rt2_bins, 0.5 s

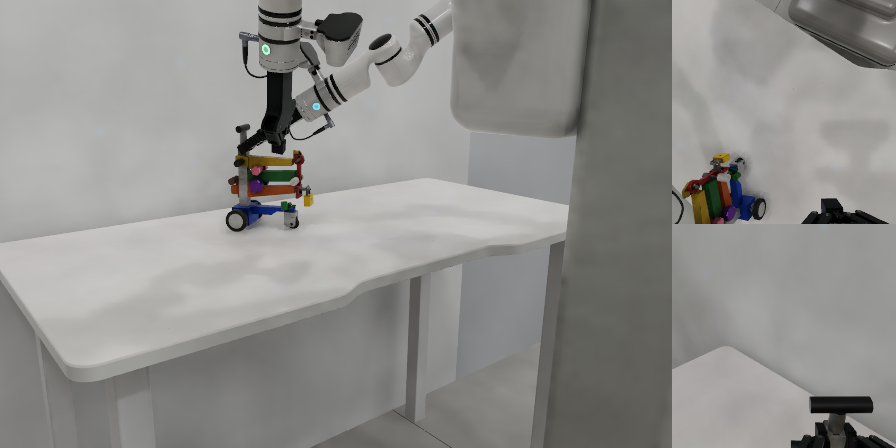R 551 118 162, 68 51 -53, 60 -80 1, 18. L 296 221 196, 36 -21 -91, -49 78 -38, 0. Camera -465 763 318, 73 -63 -26, -65 -76 0

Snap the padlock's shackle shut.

0 105 110 128 128 128 127 255 128 128 128 128 128 128 255
